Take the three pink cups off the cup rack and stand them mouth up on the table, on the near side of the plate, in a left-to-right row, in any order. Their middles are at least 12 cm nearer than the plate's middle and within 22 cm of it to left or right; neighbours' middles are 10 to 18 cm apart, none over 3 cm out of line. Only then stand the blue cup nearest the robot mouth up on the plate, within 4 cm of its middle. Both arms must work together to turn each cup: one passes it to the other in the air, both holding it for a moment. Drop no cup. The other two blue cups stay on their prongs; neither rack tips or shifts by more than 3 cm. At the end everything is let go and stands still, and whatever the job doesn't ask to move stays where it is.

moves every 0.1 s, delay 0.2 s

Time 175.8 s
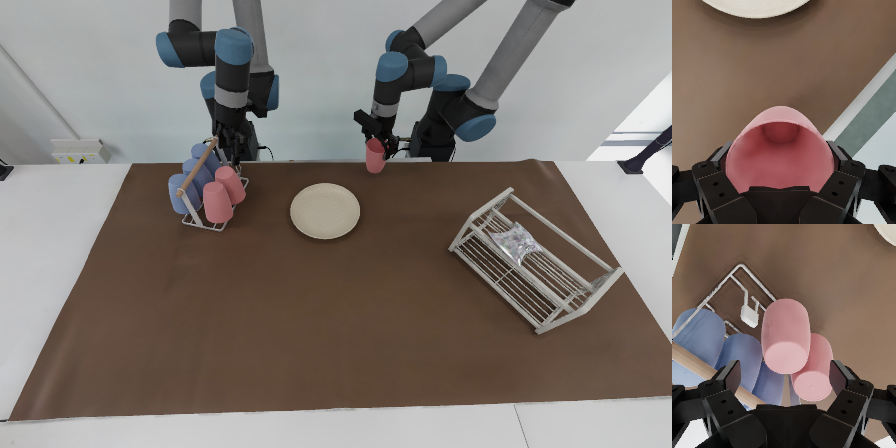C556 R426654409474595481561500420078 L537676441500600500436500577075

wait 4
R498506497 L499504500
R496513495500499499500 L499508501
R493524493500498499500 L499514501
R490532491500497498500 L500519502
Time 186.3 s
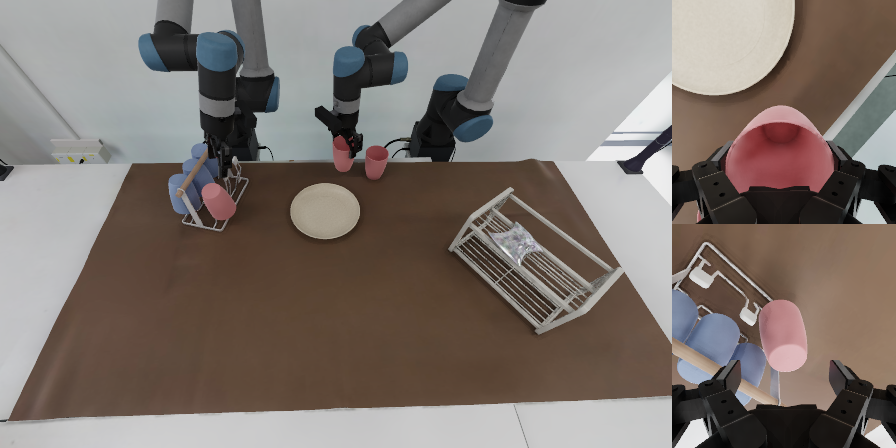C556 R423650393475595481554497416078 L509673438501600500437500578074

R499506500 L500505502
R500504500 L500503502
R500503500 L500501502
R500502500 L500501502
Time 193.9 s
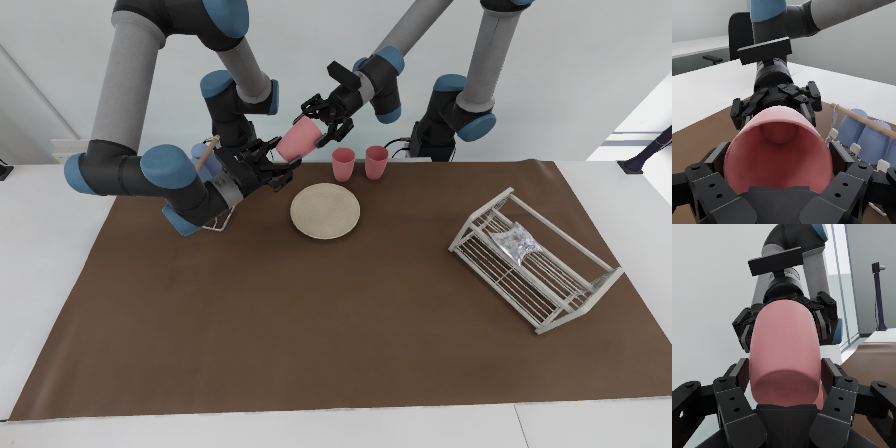C556 R475629392571495570569522431062 L482625398427533440436499577085

L500500500500500500460
L500500501500500500460
L500500501500500500460
hold
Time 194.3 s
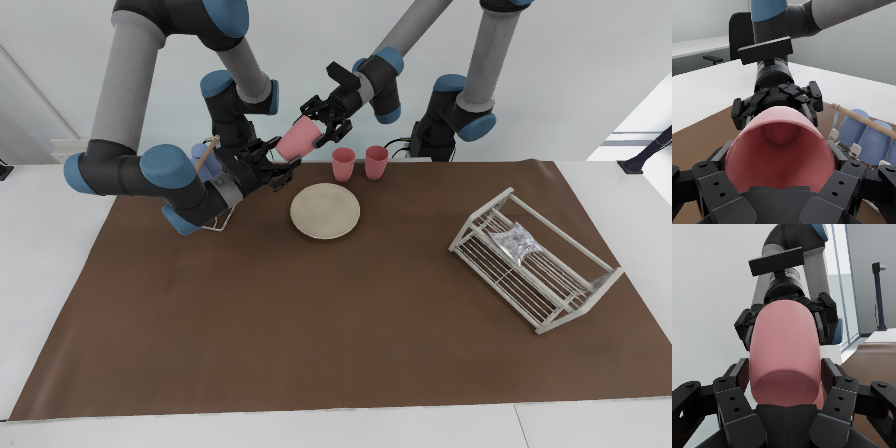C556 R474629392571495570569522431062 L482625398427533440436499577074

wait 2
R500500500500500500514
R500500499500500500511
R492500492500500500511
R485501485500500500511
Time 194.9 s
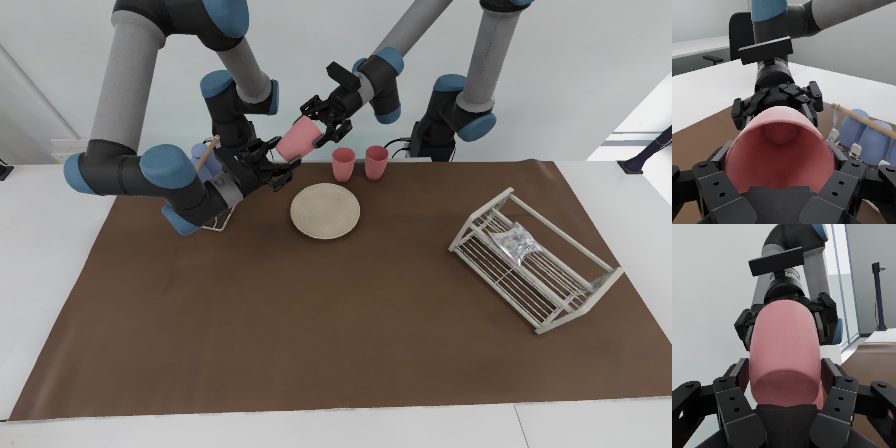C556 R474629392571495570569522431062 L482625398428533440436499577074

R469502477497498500511
R456504471494496499500
R445507486481490498500 L499503505502500497490
R438510502470484496500 L499507510505500493490
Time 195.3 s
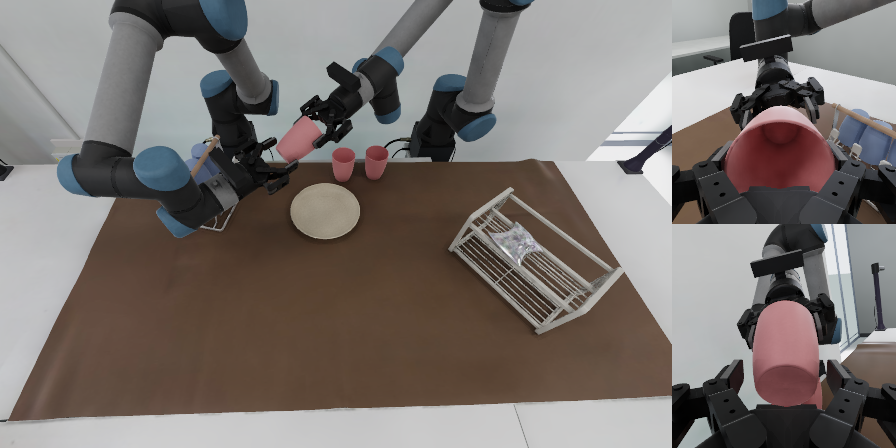C556 R471629389571496570569521431074 L482625398428533440436499577074

R435512519460479494500 L499513519511500486490
R434512530453475493500 L499519526516500481490
R434512537450474493500 L499526536522500473490
R434512540448473493500 L500531545526500468490
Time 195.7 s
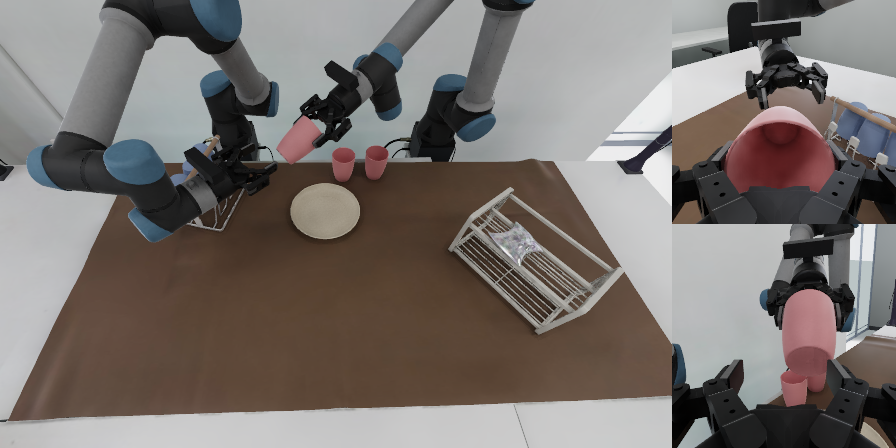C556 R458630388563509577577504436074 L482627400430540441436500577074

R434513541448472493500 L500536553531500462490
R434513541448472493500 L502538558534500459490
R435513541448472493500 L503539562536500456490
R435512541448472493500 L504539564536500455490
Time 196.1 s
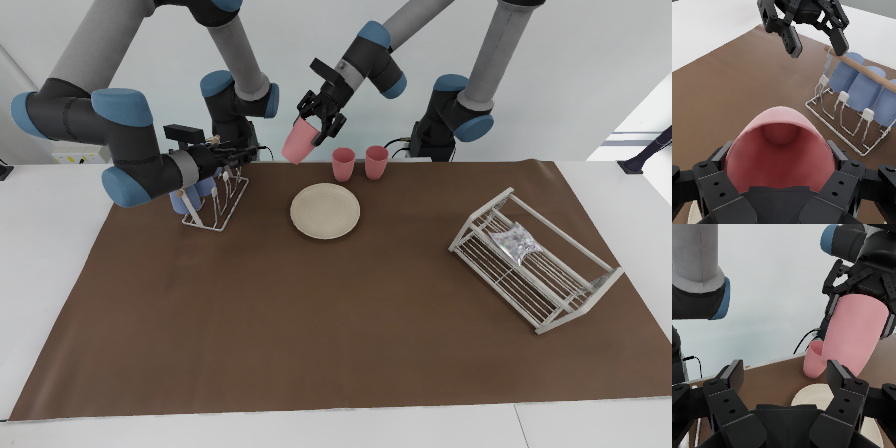C556 R442633398547540579588475459074 L481635409443567453436500577074

R435512541448472493500 L504548563536500456490
R435512541448472493500 L504557562535499457490
R436511540448472493500 L503568549528499466490
R436511540448472493500 L502577537521499474490
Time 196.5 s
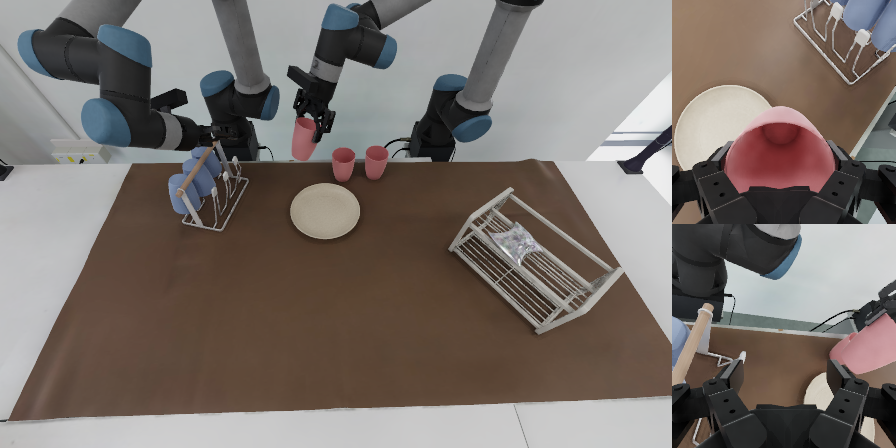C556 R426636408535569564591459495074 L481645424473594478436500577074

R437511540448473494500 L501575524513499483490
R437511540447473494500 L500571514508500490490
R439512540448473494500 L500558507504500495490
R440513539449473494500 L500547504502500498490
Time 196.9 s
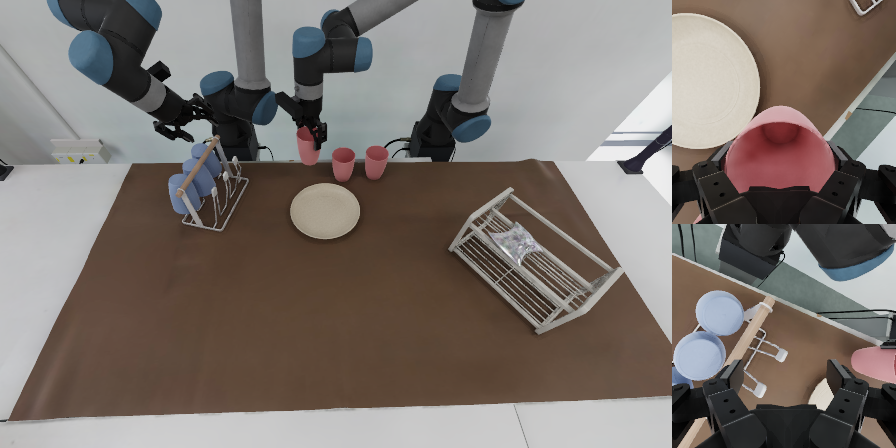C556 R411638417530589535584458535073 L482662434497600497436500576074

R449524533456477496500 L500532502
R458534527462480497500 L499520501
R471539519472486498500 L499512501
R482541511482491499500 L499506501
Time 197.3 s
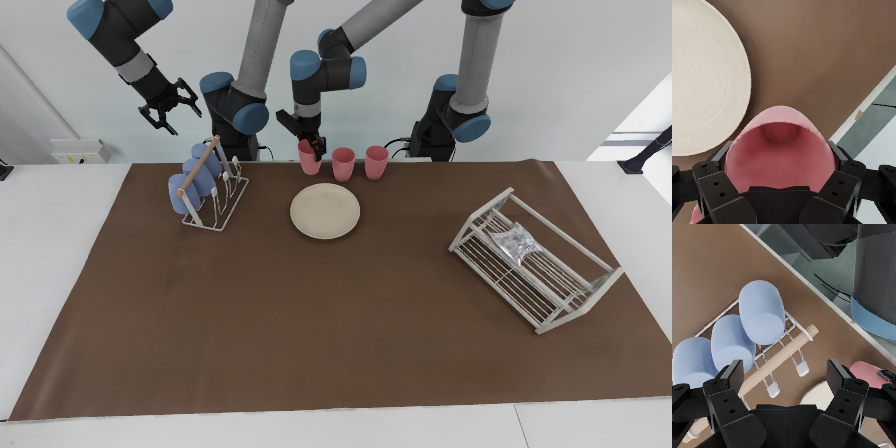C556 R397641427532595503571474565074 L482674435500600499435500576074

R490531506490495500500 L499504501
R495521503495497500500 L500503501
R497511501 L500502500
R498506501
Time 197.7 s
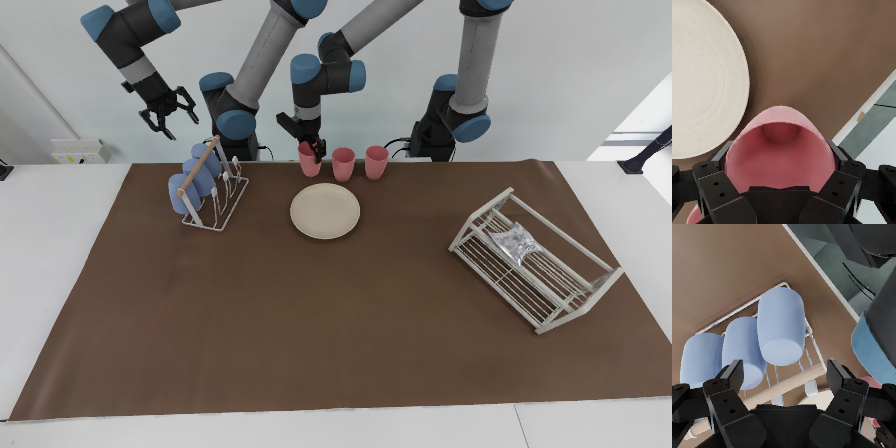C556 R392649430533594489564486575074 L482676435500600499435500576074

R499503500
hold
hold
hold
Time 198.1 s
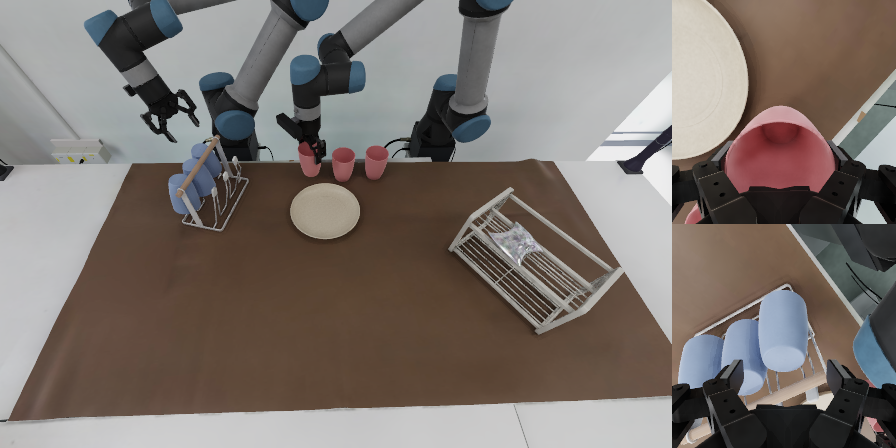C556 R391652430534593487563488576074 L482676436500600499435500576074

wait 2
R502508499 L500504499
R505516498499501500500 L500509499
R509526497 L500515499
R512534496 L500520499
R513536495 L501522499501500499490
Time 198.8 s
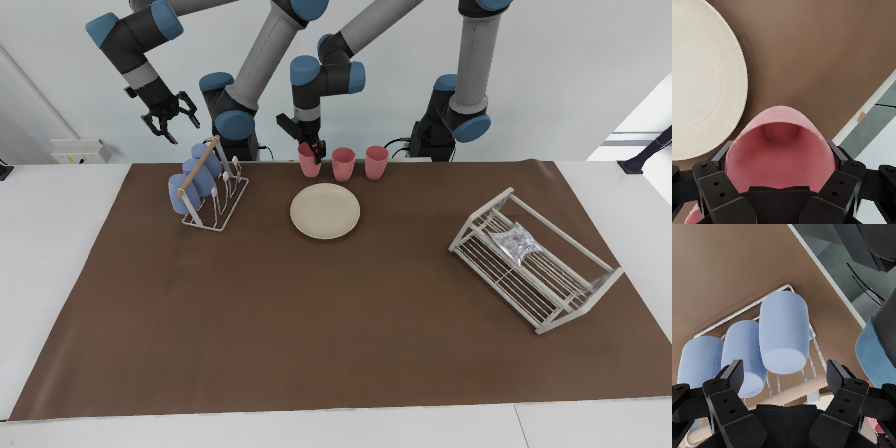C556 R391654430534593487563488576073 L481677436500600499436500577074

R513536495 L501521499
R512533495 L501518499
R511529496 L501514498
R509523497 L501510498
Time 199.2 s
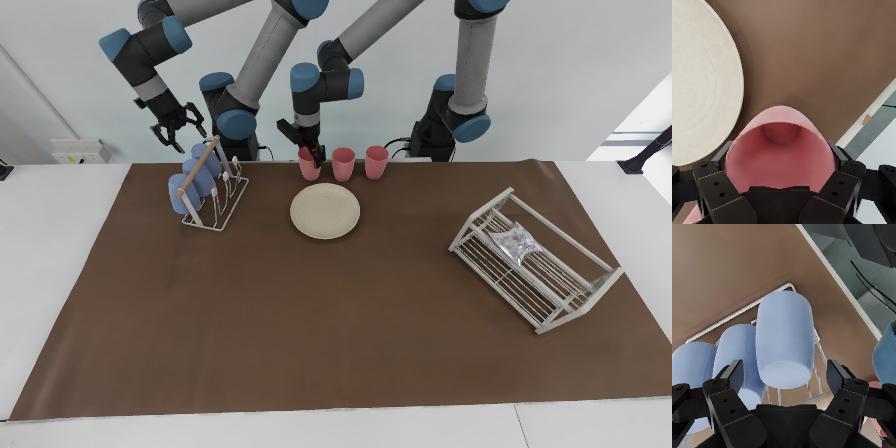C556 R394661429533593486564488576073 L481681436500600500436500577074

R507518498 L502506498
R505512498 L502504498500499500514
R503507499 L502502498500499500510
R502504499500501500460 L502501498500499500510
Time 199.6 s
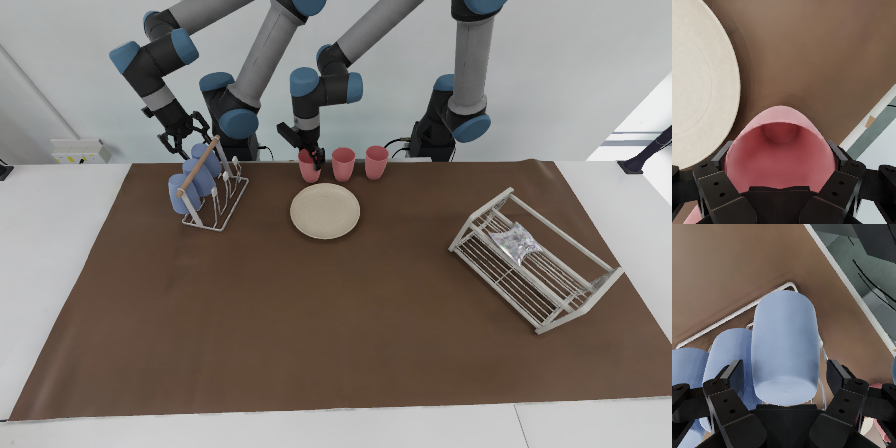C556 R396668428533593486564489576073 L481684436500600500436500577074

R502502500500501500460 L502501498500499500510
R501501500500501500460 L501496498500500500510
L501492499
R498496500500500500460 L500483499
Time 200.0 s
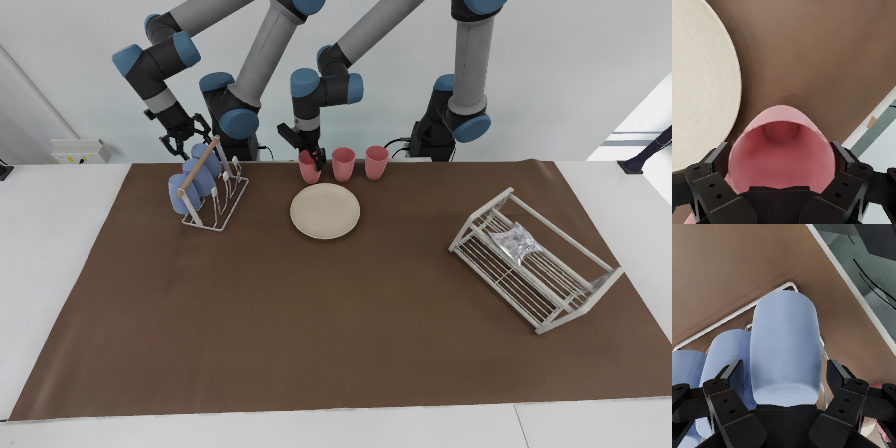C556 R397670428533593486564489576068 L481684435500600500436500577085

R496490500500500500460 L500475500
R492478500500500500460 L499464500
R489466499 L499455500
R491448496 L500446498498500503500
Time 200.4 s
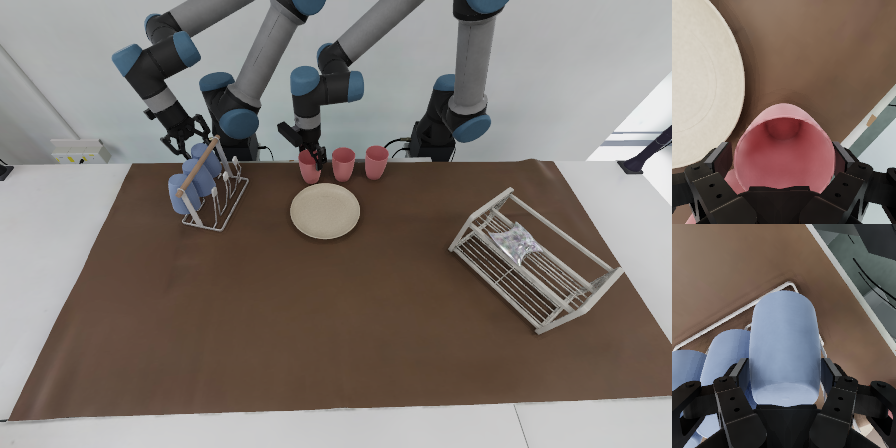C556 R397670428533593486564489576062 L482683435501600500436500576085

R494433494 L501439495496500506500
R497418493 L503438488490500512500
R500406492 L506439482485500518500
R509404490506503500490 L508442477481500522500
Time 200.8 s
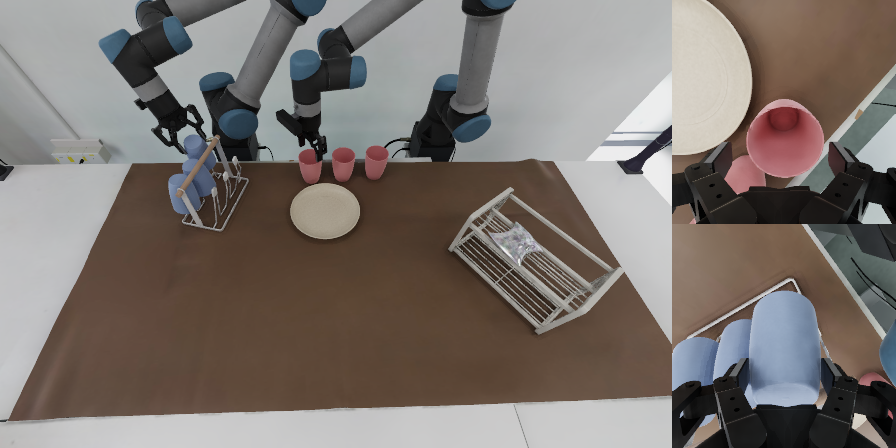C556 R395659427534593486564488576062 L482671435499600499436500576085

R518405488511505498490 L510445475479500525500
R537429483523512496490 L510447474478501527500
R552452477533517493490 L510448474477501528500
R565474473541521492490 L510449475477501528500
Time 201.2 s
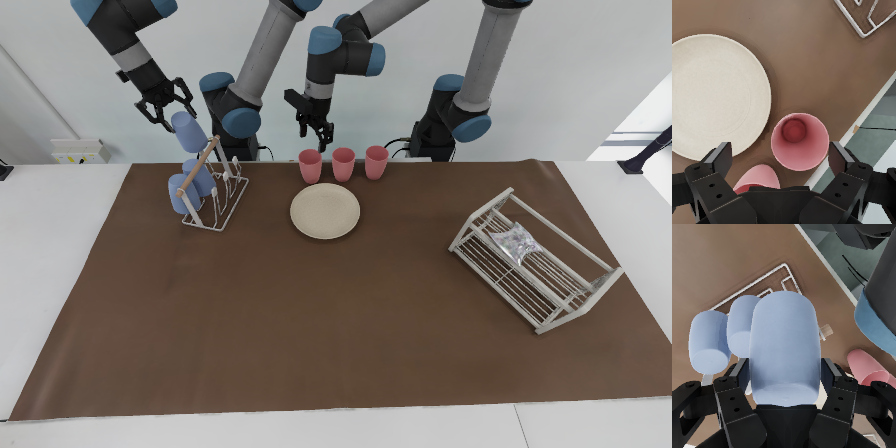C556 R396637425534593489566485574062 L484658429483597485435500576085

R572487470547524491490 L511449475476501529500
R576495468549525491490 L511449475476501529500
R578498467551526491490 L511449475476501529500
R580500466551526491490 L511448475476501528500
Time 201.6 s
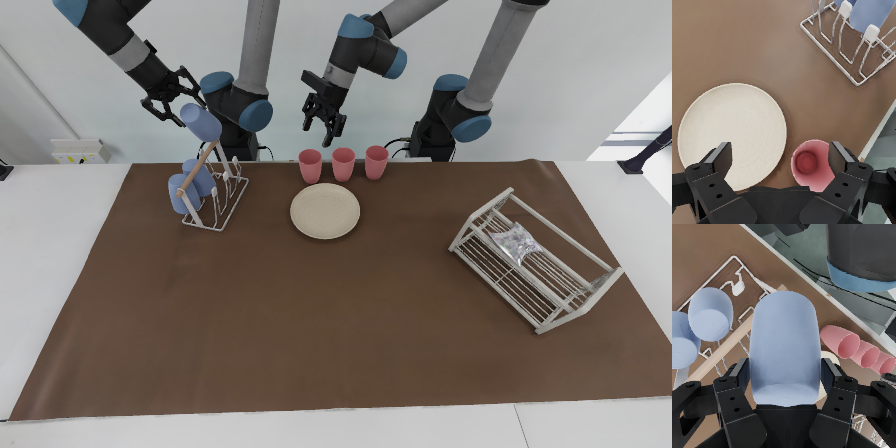C556 R408628420540591508573463557062 L487647423464588469435500576085

R580500466551526490490 L512448475476501528500
R580500466551526490490 L512450476478500527500
R580499465551526490490 L513453477479500526500
R580499465551526490490 L512458479481500523500
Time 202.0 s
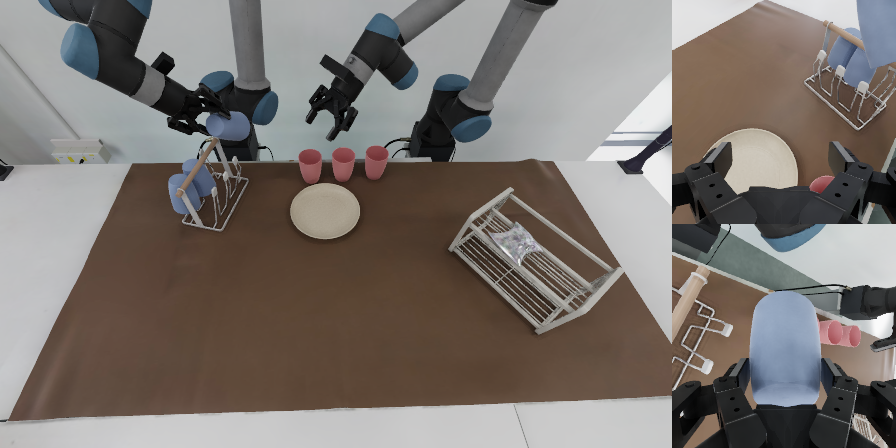C556 R429628411554576537577438514062 L489634415443566452436500577085

R580499464552526490490 L511463481483500520500
R578499464551525490490 L509471485487500515500
R576499464549525490490 L507477488489500512500
R568499467544523491490 L504485492493500508500
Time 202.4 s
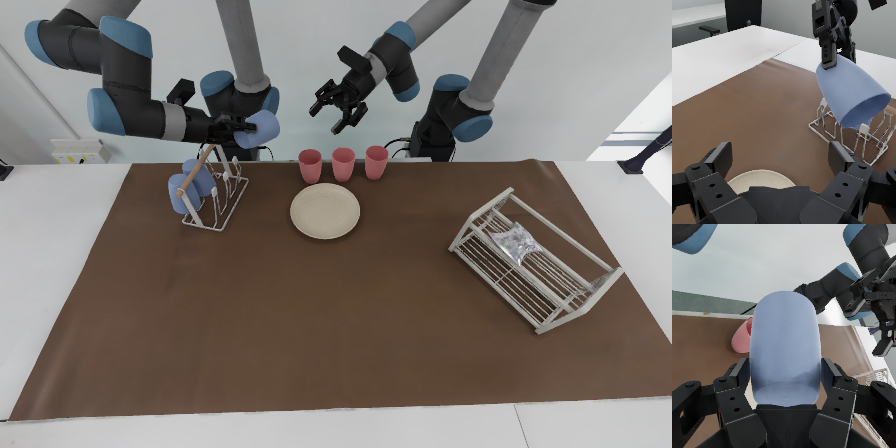C556 R449628403570551551570435469062 L492624410431545443436500577085

R561499470539520492490 L502491495496500505500
R549499475532516494490 L501495498498500502500
R539499480525513495490 L501497499
R526499486517509497490
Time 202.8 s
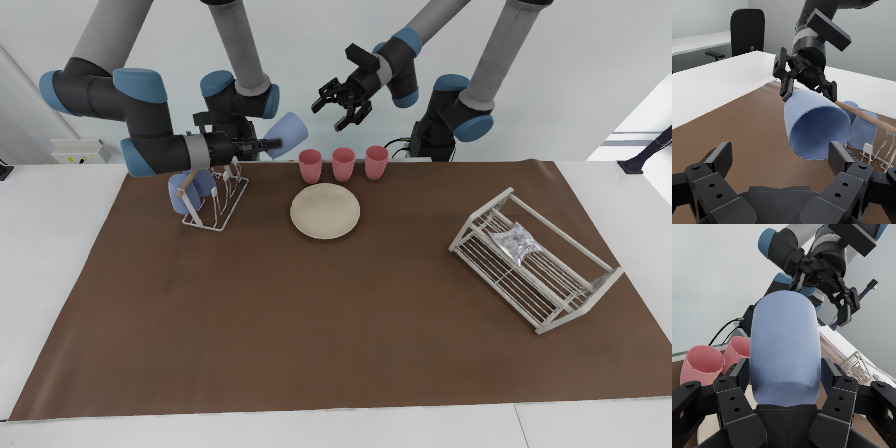C556 R466628396583525550555449434062 L493620408428536440436500577085

R515499491510505498490
R508499495505503499490
R504499497
R502499498
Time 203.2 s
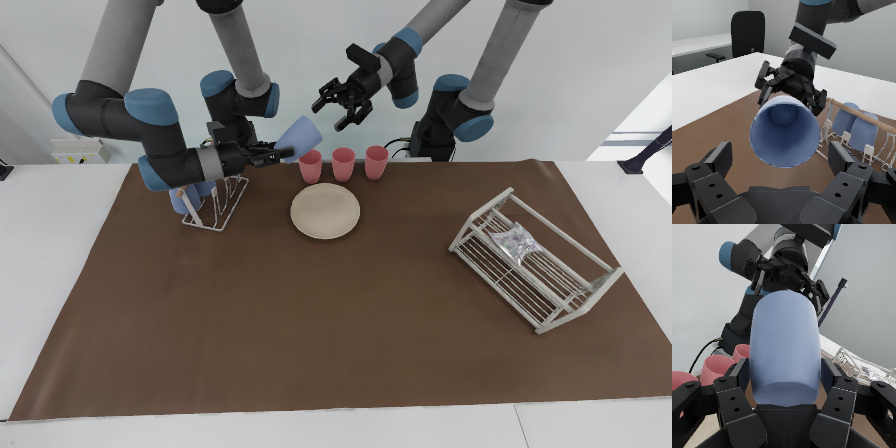C556 R473629392587514546548459422062 L494620407428535440436500577085

R501499498
hold
hold
hold
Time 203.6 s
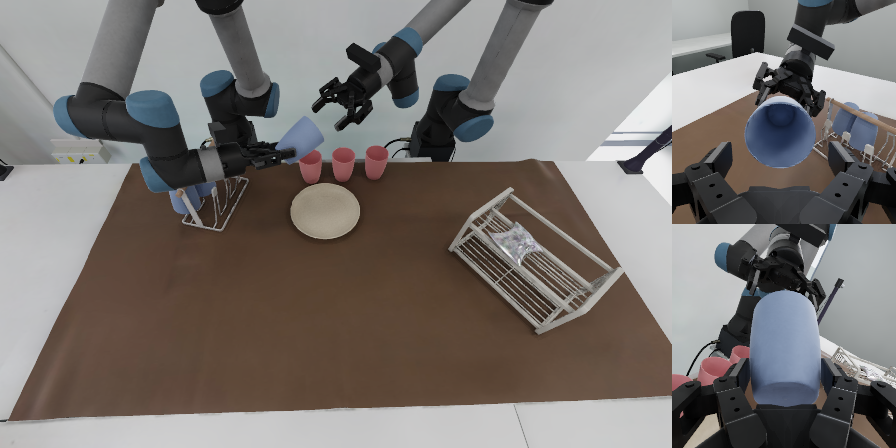C556 R474628391588513546547460421062 L494620407428535440436500577085

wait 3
L494502495499500502500
L490504491498500503500
L483508484498500503500
L478510480498500503500
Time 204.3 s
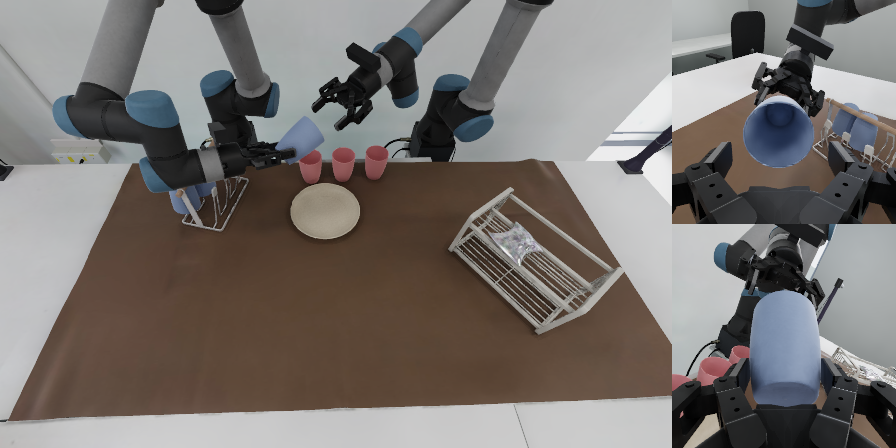C556 R474628391588513546547460421062 L493619407428535440436500577085

L475512478
L474512477
L476512479
L479511481
